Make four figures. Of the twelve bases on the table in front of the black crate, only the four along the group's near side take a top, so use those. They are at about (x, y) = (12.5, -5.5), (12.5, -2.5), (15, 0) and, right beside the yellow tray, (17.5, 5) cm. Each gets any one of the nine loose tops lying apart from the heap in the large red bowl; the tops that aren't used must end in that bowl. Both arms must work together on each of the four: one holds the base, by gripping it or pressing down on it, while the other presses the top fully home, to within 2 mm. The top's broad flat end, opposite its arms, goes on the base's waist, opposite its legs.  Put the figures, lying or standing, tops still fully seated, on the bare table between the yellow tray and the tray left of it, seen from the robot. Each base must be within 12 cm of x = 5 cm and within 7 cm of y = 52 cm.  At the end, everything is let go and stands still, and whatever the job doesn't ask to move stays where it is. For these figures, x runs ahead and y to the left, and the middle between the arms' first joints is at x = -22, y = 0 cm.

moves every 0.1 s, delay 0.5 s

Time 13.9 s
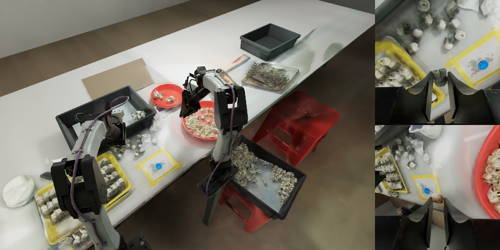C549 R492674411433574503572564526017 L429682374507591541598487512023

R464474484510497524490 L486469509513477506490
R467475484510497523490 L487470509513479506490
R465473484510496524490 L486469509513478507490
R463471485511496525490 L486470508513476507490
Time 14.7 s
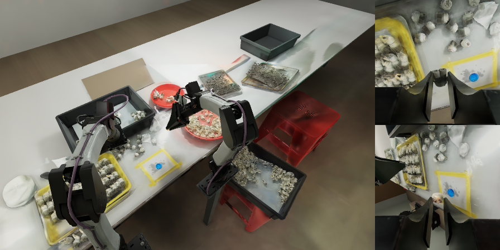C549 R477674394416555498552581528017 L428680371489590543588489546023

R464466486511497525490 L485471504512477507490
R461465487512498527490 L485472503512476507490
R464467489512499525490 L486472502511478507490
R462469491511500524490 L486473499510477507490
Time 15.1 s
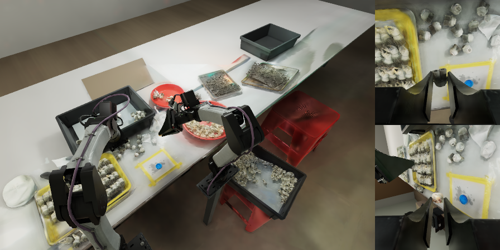C549 R468676385410543495540587528017 L427679371479589541578490562023

R459469494510501525490 L485474497509476507490
R462469495510501524490 L485474497509478507490
R463469498510502523490 L485474497509478508490
R465465502510502522490 L485473498509478508490
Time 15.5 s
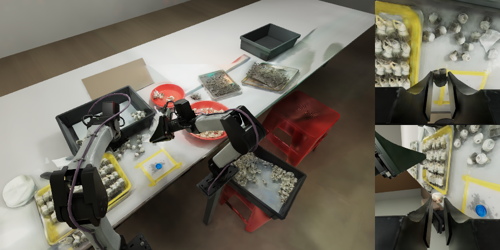C549 R457676375405529489525592530017 L426678371468586539563489576023

R466465503510502521490 L486473499508479508490
R472464505510502520490 L486473500508483507490
R473460507510502520490 L486474502508483507490
R476459508510502520490 L486478501507484507490
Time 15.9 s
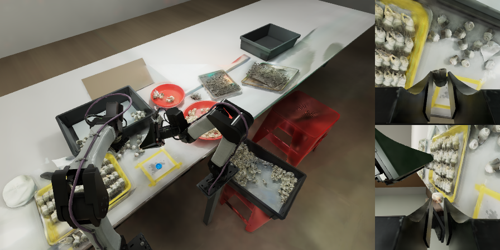C549 R448678370403521487517594530017 L426678369461585535550489586023

R477461507509502518490 L487478502506485507490
R480463507509501517490 L487480503506486507490
R481464506509501516490 L487482503505487507490
R483465507508501515490 L488484502504490507490
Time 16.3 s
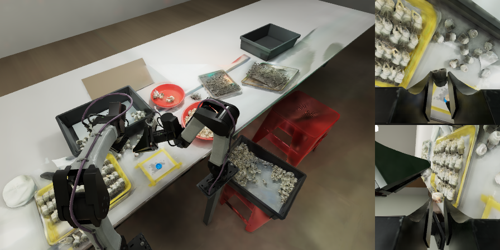C549 R441679368402516487511595530017 L425676368454583530535486593023

R487466506508501515490 L487484501504485508490
R490466506508501514490 L486484499505479508490
R491466506508501514490 L486484499505476508490
R491467505508501513490 L486485496505476508490
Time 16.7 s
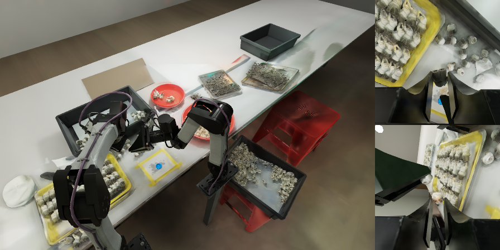C549 R437679368402513488508595531017 L425675367450583526525484596023

R491467505508501513490 L486484497504483508490
R493469505507500512490 L487484497503489508490
R496475503506500510490 L487483500502494508490
R498482502504500508490 L488484502502496508490
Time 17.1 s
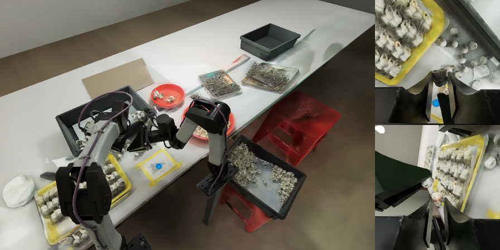C549 R436678368401512488507595532017 L424675367446582519509483598023

R500488501503500505490 L489484503502497507490
R500492501502500503490 L489485502502498507490
R501496500 L490487502502499506490
R501497500 L493492500501499505490
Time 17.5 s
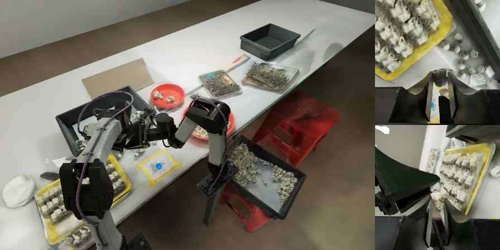C549 R434674369401506489501594535017 L424675365443581514499483598023

R501497500 L495494500500499503490
R501497500 L497496500
L499498500
L500502499
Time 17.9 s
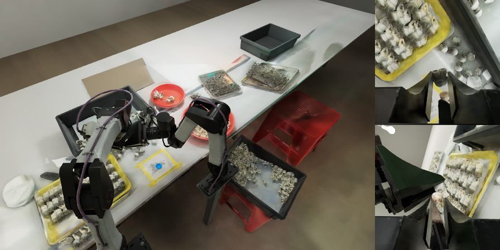C549 R434671369401502489498593537017 L422673366440579514498481598023

L501502500
R500503500 L501502500
R500502500 L501502500
R500502500
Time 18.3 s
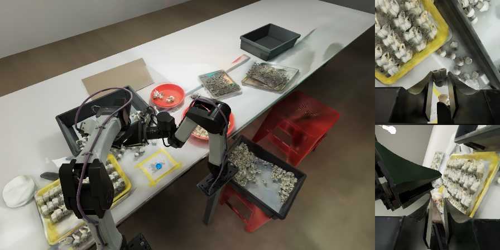C549 R434670369401501489497593538017 L421671366438577514498480598023

R500502500
R500502500
R500504499
R500505498
R500505498
R500505499
R500505499
R500505499
R500504499
R500504499
R500504499
R500504499
R500504500
R501504500
R501504500
R501504500
R501503500
R501502500
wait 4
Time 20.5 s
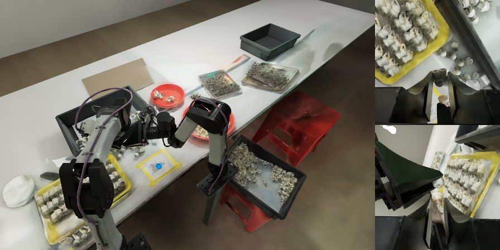C549 R434671369401501489497593538017 L421671366438577513498481598023

hold
L504500501500502500490
L507500502
L510500502500503500490
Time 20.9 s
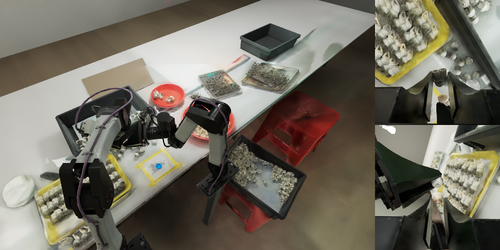C549 R434671369401502489497593537017 L421671366438577514498481598023

L511500502500504500490
L510500502500504500490
L510500502500503500490
L508500501
L508500501500503501490
L508500501
L509500501500503501490
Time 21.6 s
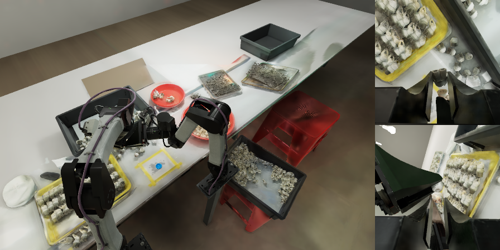C549 R434671369401502489497593537017 L425671367439577516501481598023

L507500501
L504500501
L504500501
L504500501
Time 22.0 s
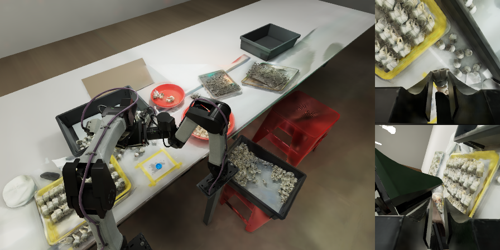C549 R434671369401501489497593538017 L427671367439577517503481598023

L504500501
L504500501
L504500501
L504501501
L504501501
L504501501
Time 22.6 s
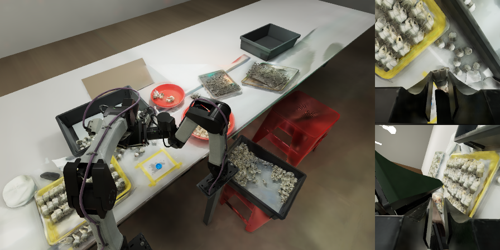C549 R434671369401501489497593538017 L427671367438577517504481598023

L503501500
L503501500
L503501501
L502501501
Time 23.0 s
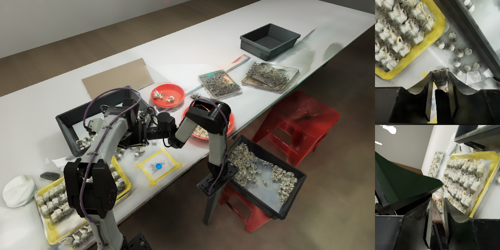C549 R434671369401501489497593538017 L427671367438576517504481598023

L502501501
L502501501
L502501501
L502501500
L502500500
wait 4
L499500500
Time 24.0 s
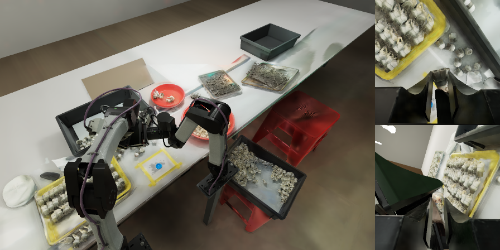C549 R434671369401502488497593537017 L427671367437576517505482598023

L496500500501499499490
R499499501500500500524 L496500499
R499499501500500500524 L497499499
R499498501500500501520 L496498499
R499492499501499503500 L493497499
R499492499501499503500 L493497499
R499492499501499503500 L493497499
R499492499501499503500 L494497499
R499492499501499503500 L491497499500498501490
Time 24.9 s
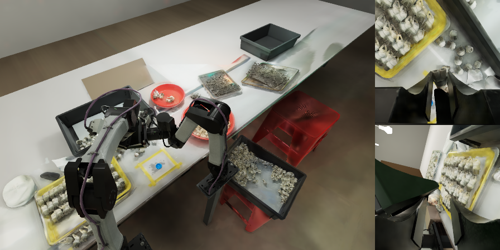C549 R434673369401505489500593536039 L428672367439577517505482598023

R499492499501499503500 L489497498501497501490
R499492499501499503500 L485497497500496501490
R499492499501499503500 L482497497500495501490
R499493499501499503500 L475497495500493501490
R499495499 L470497494500492502490
R514497502 L459496491499495503490
R528500504 L451496489498498503490
R542504507497502494500 L445494485498502504490
R549507510495503491500 L444487484500505504490
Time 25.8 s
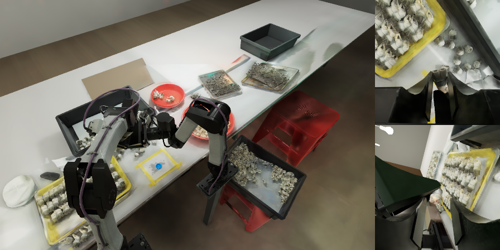C549 R434672369401503489498593537039 L427672367441579517502480598023

R550512509493503488500 L445483483501507504490
R546523510488504483500 L448483481501509504490
R543533512484505478500 L450486478500511503490
R540537512482506476500 L453488475498512503490
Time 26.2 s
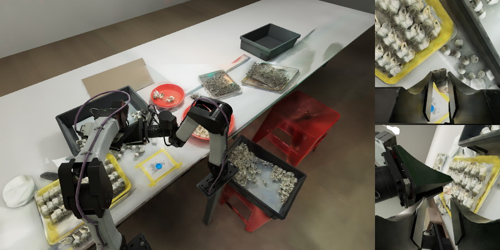C549 R438666372401497490493591540039 L417676364443581511499485599023

R531539506483504478500 L463487483499510504490
R529539505483504478488 L464487482499510504490
R528537507482505479488 L463489478499511503490
R532532513483507479492 L457489470498511503490
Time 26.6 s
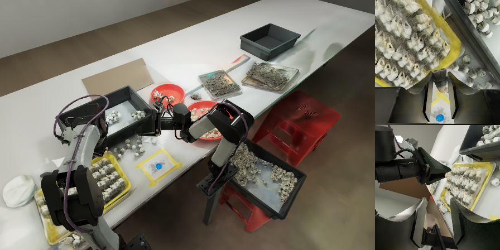C549 R452659380400498500498592540039 L402675356447584515507487599023

R525526507486505483500 L463488476499508504490
R525525505486504483500 L465487478499510504490
R526527504484504482500 L465488476498511503490
R531525509483506481500 L460490469498512502490
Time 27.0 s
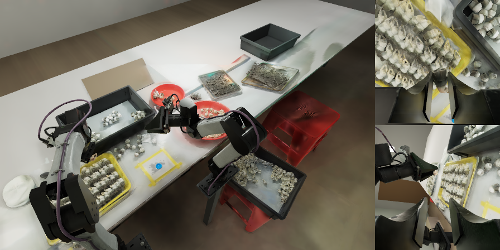C549 R459662385401510506512595531028 L395675351451585518517489598023

R526523503486504484500 L465489473498508504490
R526524499485504484500 L467489474498510504490
R527526499484504484500 L467490474498512504490
R531524505483507483500 L462490469498513503490
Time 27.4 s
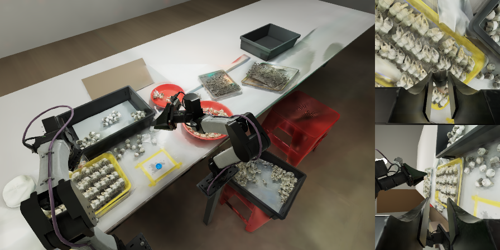C549 R465663392403521514524595522028 L386674343456587521527491596023

R526522501485505485500 L465489473498509504490
R526526499483505485500 L465490475498510504490
R527530501481506483500 L464492475497512503490
R531531506480509482500 L459494470496512502490
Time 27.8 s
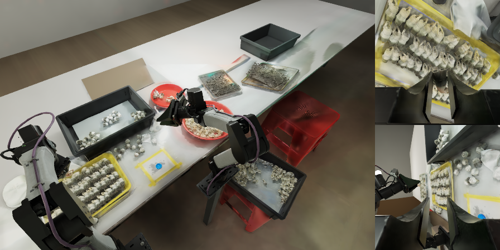C549 R471664398407532520535593514028 L378675335461589522536493593023

R526529500482506484500 L465498473495509501490
R527530498482506485500 L469505472494510500490
R529530498480507484500 L470508471494511499490
R532529503480509483500 L464509465493512499490
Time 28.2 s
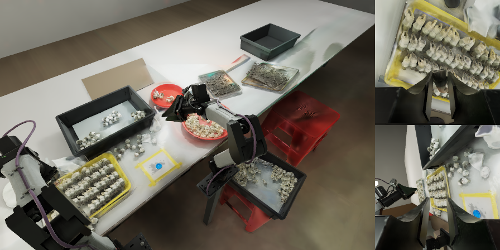C549 R478663405413541526544590505028 L368673325463589526547493588023

R526527497482506486500 L469506469494508500490
R527528495481506486500 L472510471494509500490
R529529496480506485500 L473515472494510500490
R532528501479508484500 L467520468494511500490
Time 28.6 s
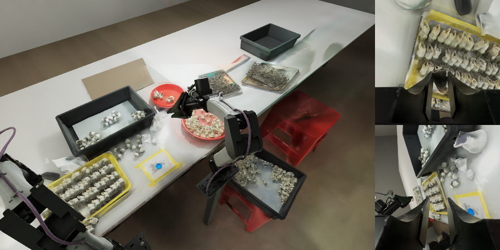C549 R483665411419550530551586496028 L361675320467590528555494583023

R526526494481506486500 L472516472494507500490
R527528491480506486500 L473520476495507501490
R529528491479507486500 L474523480496507503490
R533529497478508485500 L470531478497507504490
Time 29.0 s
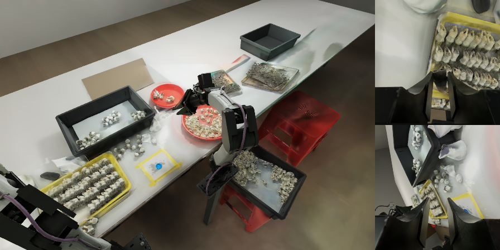C549 R490667419429561535559579484028 L352679311471592528564497577023

R527527491480506487500 L472527479497504504490
R528528490479506487500 L476534479496504502490
R531529491478508486500 L479539481496504500490
R533528495477509485500 L480542481496504499490
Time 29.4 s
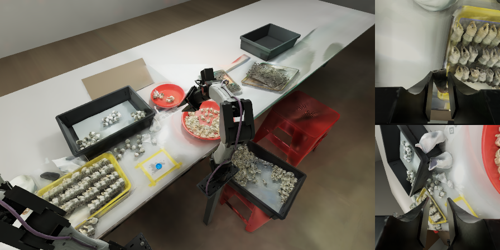C549 R496669425438570537565572473028 L347686306475593527570498571023

R537531497476510484500 L486542482496503497490
R538532497474511483500 L491538484496502496490
R535531492475510485500 L493529487496501497490
R536532491474512485500 L494520488497499498490
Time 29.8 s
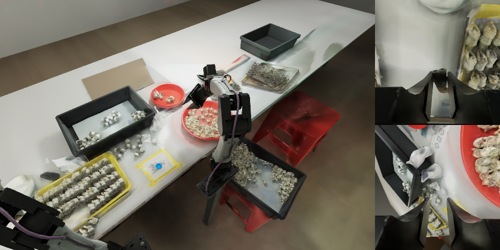C549 R501671431447576537568564464028 L343693303475593527574500567023

R537533489473513485500 L494513488497498499490
R533530487474512486500 L494510488497498500490
R535533488473513486500 L494510488497498499490
R536535487472514485500 L494510488497497499490
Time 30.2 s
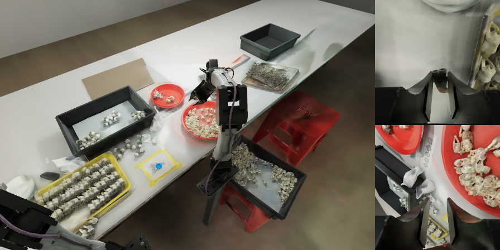C549 R511675442463586536571551451028 L341704301481595526577498564023

R533534484473513486500 L495510488497497499490
R530538479474512487500 L495507489498497500490
R525538472474510489500 L495503492
R522537471476509491500 L495500495
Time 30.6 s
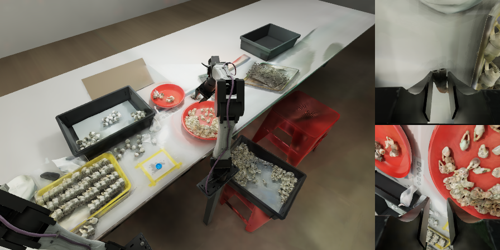C549 R519679450477592533569539439028 L341705301481595526578498563023

R520535471477508492500 L498500497
R516528469478506494500 L499500498
R513526468480504495500 L499500498
R511525465481503496500
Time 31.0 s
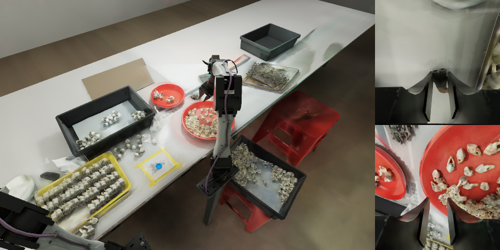C549 R525685456488595528565529430028 L340707299482595526576497565023

R509526464481503496500
R509529463480503496500
R508532462480503497500
R507534462480502497500
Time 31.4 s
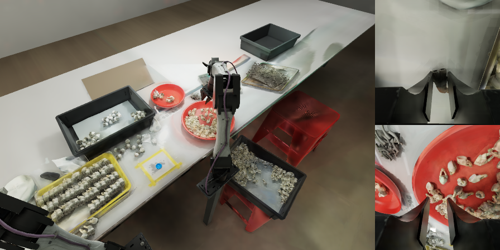C549 R528690458494597525562523425028 L340707298481595525576498565023

R507533462480502497500
R507530463481501497500
R506527463481501497500
R506526463481501498500
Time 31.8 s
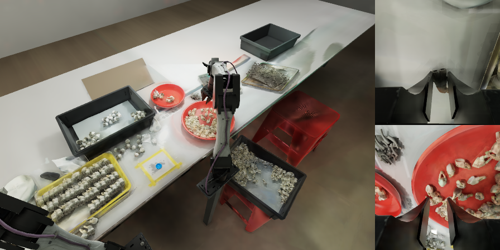C549 R528691458496597524561522424028 L340707298481595524576499565023

R506525463481501498500
R506525463481501498500
R505522465483501498500
R504513470486500499500
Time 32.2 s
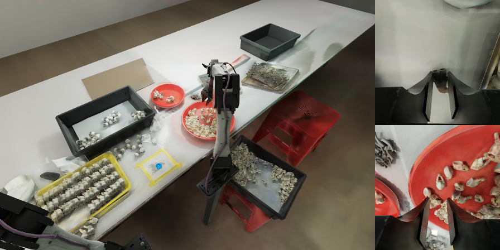C549 R529693458497597523561520423028 L340707298481595524576499565023

R503504476489500499500
R502500482492500500500
R502499486494500500500
R501499490496500500500
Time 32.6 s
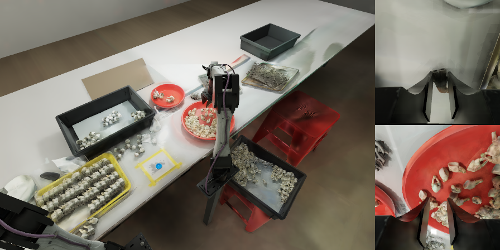C549 R529698455498598517561515422028 L340707298481595524576499565023

R500499494
R500499497
hold
hold
